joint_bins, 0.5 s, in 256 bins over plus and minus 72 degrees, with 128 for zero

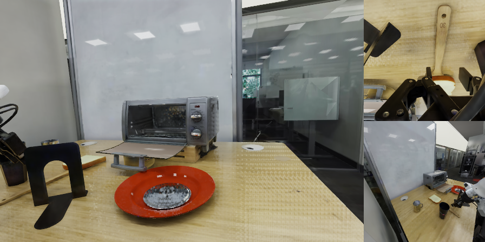R joints -48 -14 78 -171 13 193 22, 396 125 101, 46 -4 -88, 6 100 -1, 50. Camera 93 -482 257, 93 34 -14, 34 -94 -6

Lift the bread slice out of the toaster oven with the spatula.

130 129 129 129 137 128 121 146
